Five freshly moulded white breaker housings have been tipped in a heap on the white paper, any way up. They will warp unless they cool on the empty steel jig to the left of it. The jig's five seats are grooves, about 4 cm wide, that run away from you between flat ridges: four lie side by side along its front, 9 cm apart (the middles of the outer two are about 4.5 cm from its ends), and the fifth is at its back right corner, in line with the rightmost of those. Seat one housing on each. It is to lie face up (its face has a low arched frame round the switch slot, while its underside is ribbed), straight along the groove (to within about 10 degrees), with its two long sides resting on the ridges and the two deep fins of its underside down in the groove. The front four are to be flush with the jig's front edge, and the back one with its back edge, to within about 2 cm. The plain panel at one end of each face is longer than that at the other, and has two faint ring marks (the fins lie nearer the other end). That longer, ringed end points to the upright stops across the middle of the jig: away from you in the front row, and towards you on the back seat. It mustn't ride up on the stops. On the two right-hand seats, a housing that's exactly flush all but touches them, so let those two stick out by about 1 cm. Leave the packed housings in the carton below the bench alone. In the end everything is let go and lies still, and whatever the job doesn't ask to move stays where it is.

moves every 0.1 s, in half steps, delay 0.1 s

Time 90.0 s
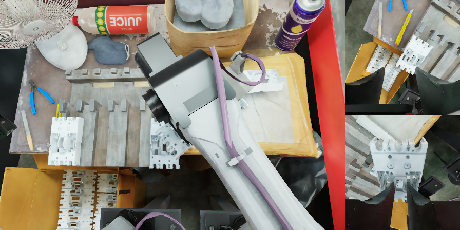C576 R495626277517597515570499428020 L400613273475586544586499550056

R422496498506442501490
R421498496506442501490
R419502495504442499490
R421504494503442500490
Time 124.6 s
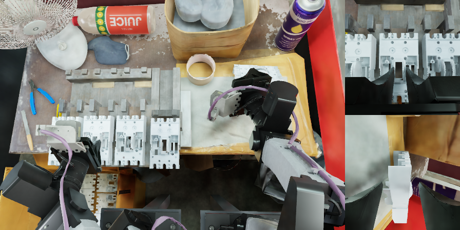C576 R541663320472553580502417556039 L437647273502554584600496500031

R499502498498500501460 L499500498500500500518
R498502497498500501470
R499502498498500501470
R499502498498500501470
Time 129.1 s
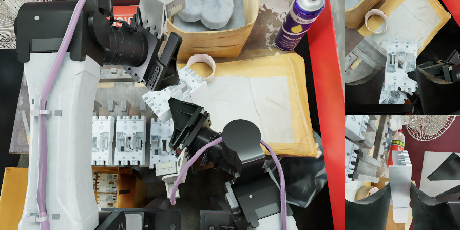C576 R488624288417526549485405526031 L489609303563573527564470429056

R499500493 L505506506
R499502496 L504504505
hold
hold
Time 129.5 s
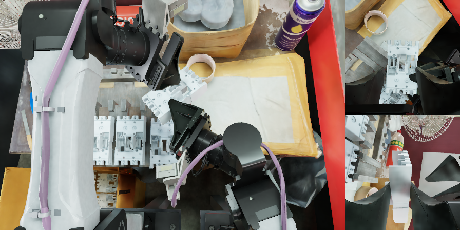C576 R488624288417525549486404525031 L490610304563573526563471428056

hold
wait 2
L497506492494504492500
L493514485490508487500
L495524484490506487500
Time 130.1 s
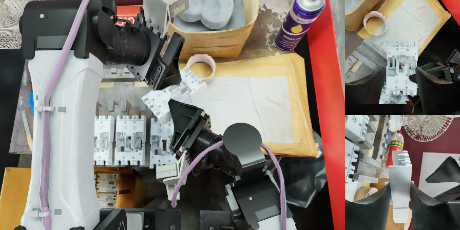C576 R488624288416525549485404525031 L491610303566572524561468427056

L496528485494502492500
L500528487
L500522487
L499506486
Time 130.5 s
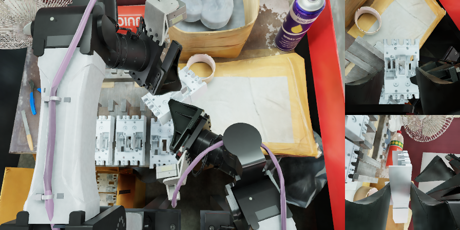C576 R488624288416525549485404525031 L491618302568571519559463428056

L499498483
L498494484506498501500
L498498484
L499498486
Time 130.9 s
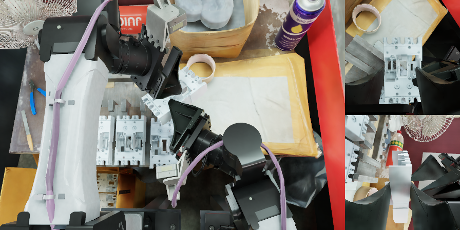C576 R488624288416525549485404525031 L491620301568570520559463428056

L500498490
L502498493
L503498495
L504496492
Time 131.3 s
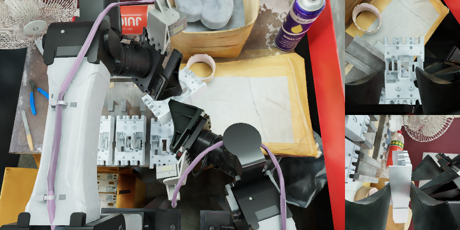C576 R488624287417526549485404525031 L491621302568570520558464427056

R500496500 L503492490
R500496500 L500492490
R500496500 L499490488
R500496500 L499490488
R500496500 L499490488
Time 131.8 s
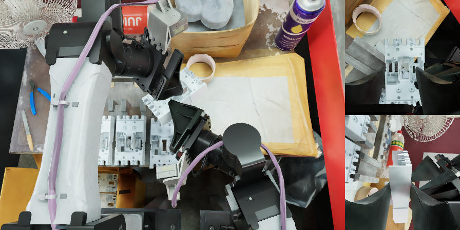C576 R488624287416526549485404525031 L491621302568570521558464427056

R500496500 L500492490
L499494493
L501498494
R502500503 L502498493
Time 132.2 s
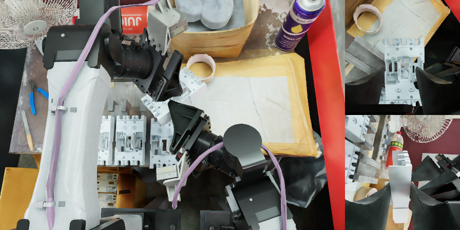C576 R488624287416525548485404524031 L491620301568570522559466427057

R502500503 L502498496
R504500505 L502498496
R504500505 L503498498
R504500505 L503498498
R504500505 L503498498
R504500505 L503498498
R501500504
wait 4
R501496502
R501496502 L505496496
L506492495
L508492491500500497481
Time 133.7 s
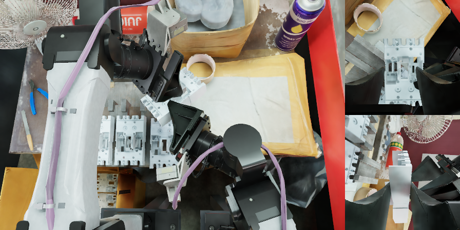C576 R488624287416525548485404524031 L491620301567571523560466427054

L511492489500500497480
L512494486498502497480
R499494498 L500500500501500502492
R498496497 L497504505501500502465
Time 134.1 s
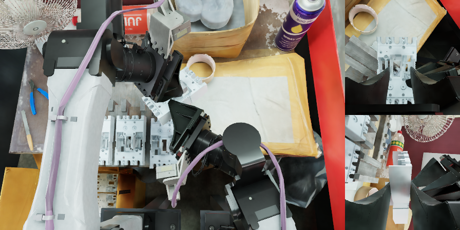C576 R488624287417526549485404525031 L492619300567570523560466427026

R499496498 L500502503500500500468
L505502496496502495482
L505502496496502495482
L505502496498502497482
L505502496
L505500496
L505502496
L505502496
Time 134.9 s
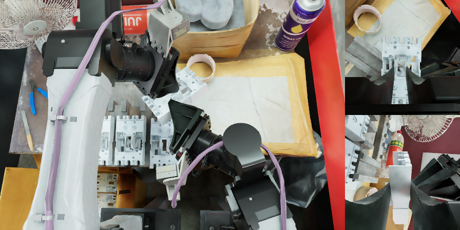C576 R488624287417526549485404524031 L492619300567570523560467427020

L505500496
L505502496
L503502498
L503502498
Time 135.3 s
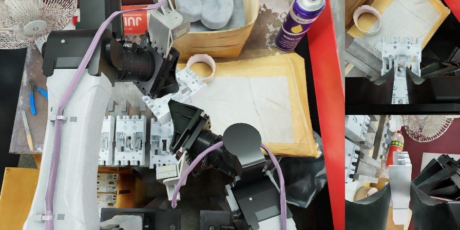C576 R488624287416526548485404525032 L492619300567570523559467426020

L503500498
L503500498
L503500498
L503500498
L504500499
L504500499
L504500499
L504500499
L504500499
L504500499
R500498500500500500521 L504500499
R500498500500500500521 L503500498
R500498500500500500519
L485506517506496508490
R502504503 L480510516506496513490
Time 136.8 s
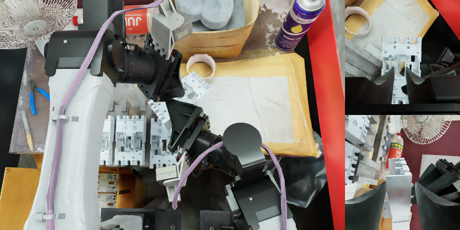C576 R487623287415525547485404524051 L495618297572566519556459428020

R502504503 L480510516506496513490
R502504503 L480510516506496513490
R514498489499502498506 L473512524504496512490
R526494475499502498506 L470514529505498509490
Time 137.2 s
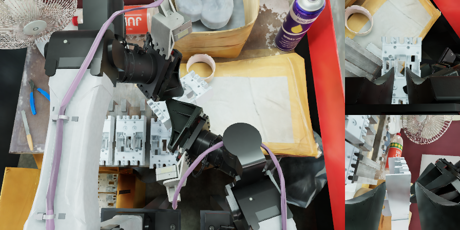C576 R488624286416526548485405526055 L494620298570569519558461428020

R540484461498506501500 L467514539505496506490
R550480453497508505500 L462510548508494507490
R543490464487514510500 L469502548512488509490
R532498480480518513500 L476496544515482509490
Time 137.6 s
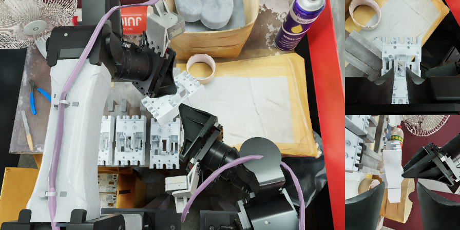C576 R496619281420524555488404525056 L489624302566572521562463431020

R526510495469526519500 L483496534512476509490
R529514505465534520500 L486502518505470509490
R533514510462540523500 L489500509503466510490
R534516511462542523500 L491494507504466512490
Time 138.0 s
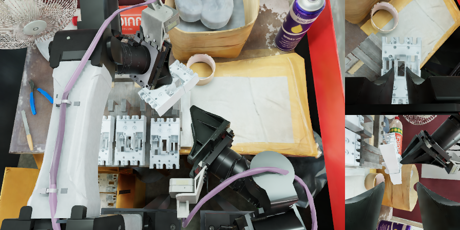C576 R501618281426525563500407537056 L487627308559574532572470438020

R533516510462542523500 L493494508506466511490
R533516510462542523500 L492496509506464511490
R533514510462542523500 L489500509504464512490
R533516510460544524500 L489498509504462512490
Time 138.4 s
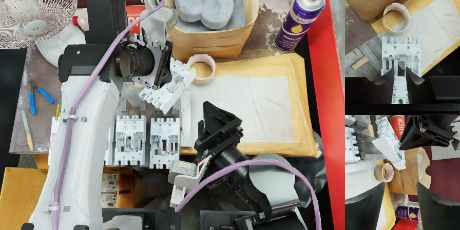C576 R505618283437528573518415549056 L486629310548577542583476449020

R534520511460544524500 L489498511506462513490
R534522511462544523500 L487496513507462512490
R533522510462544523500 L484496512508462514490
R530520509463542524500 L483496514508462514490
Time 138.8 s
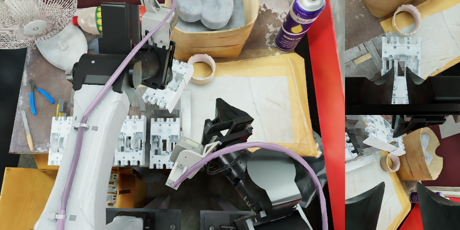C576 R511618285453537580540428557056 L486632312534579551592483465020

R530518509463542524500 L483494514508462514490
R531518506465542523500 L482494516510462515490
R532518508465544523500 L481494518511462514490
R532516508466544524500 L481492518511460514490
